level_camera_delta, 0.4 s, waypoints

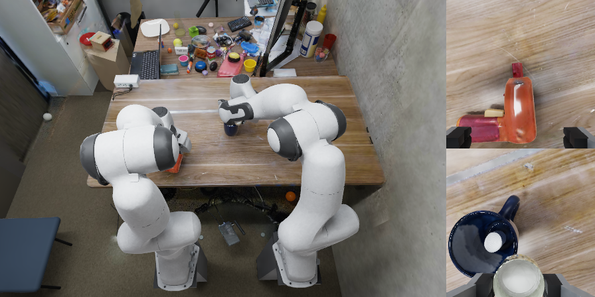R 61 1028 773, 0 100 0, 95 0 -32, 38. L -256 1046 619, 0 100 0, 97 0 -26, 77. Camera 1179, -1 86 51, 100 1 0

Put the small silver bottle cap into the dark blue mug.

R471497532500500500499 L500500500500500500501
